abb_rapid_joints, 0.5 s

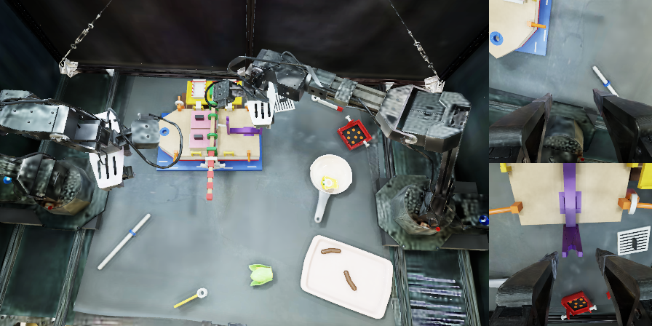R joints -26 25 -18 0 83 -28, 205 -45 146, 0 -2 -100, 100 6 0, 40. L joints 0 -30 28 4 82 -17, 22 246 236, 7 -14 -99, -96 -29 -2, 44. Camera -208 -18 899, 35 2 -94, 6 -100 0
T_ROB_R: MoveAbsJ [-26.3,24.7,-17.8,-0.1,83.1,-28.3], vmax, fine, tool0;
T_ROB_R: g_MoveTo 39.8;
T_ROB_L: MoveAbsJ [-0.1,-30.2,28.1,4.3,82.4,-17.5], vmax, fine, tool0;
T_ROB_L: g_MoveTo 44.5;

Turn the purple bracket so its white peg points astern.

T_ROB_R: MoveAbsJ [-25.9,23.5,-17.8,-0.1,83.4,-28.0], vmax, fine, tool0;
T_ROB_R: g_MoveTo 41.2;
T_ROB_L: MoveAbsJ [-0.6,-34.6,31.2,1.9,83.4,-6.7], vmax, fine, tool0;
T_ROB_L: g_MoveTo 45.1;
